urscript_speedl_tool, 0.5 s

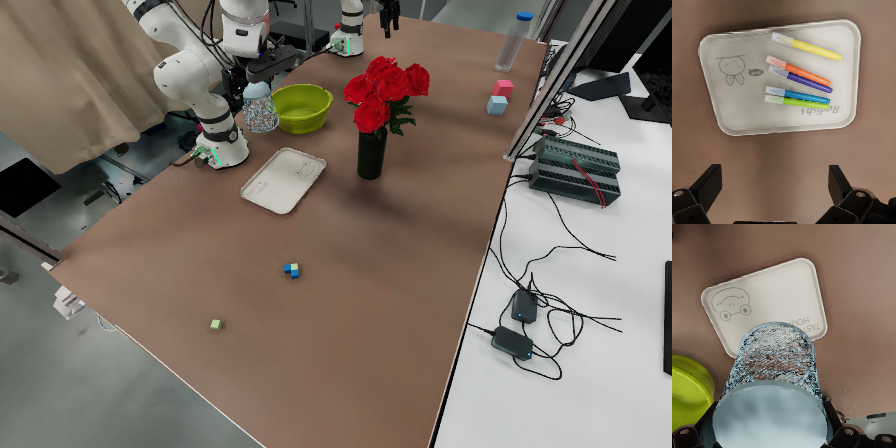R -221 393 698, -21 95 23, -70 2 -71, 83. L 229 498 1349, 23 97 -12, 48 0 88, 88. Camera 765, -2 81 58, 100 2 0

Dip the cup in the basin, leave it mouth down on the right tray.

speedl(in_tool([-0.001, 0.000, 0.000, 0.00, 0.00, 0.01]), a=5) # right
rq_move(131) # right
speedl(in_tool([0.000, 0.000, 0.000, 0.00, 0.00, 0.00]), a=5) # left
rq_move(0) # left
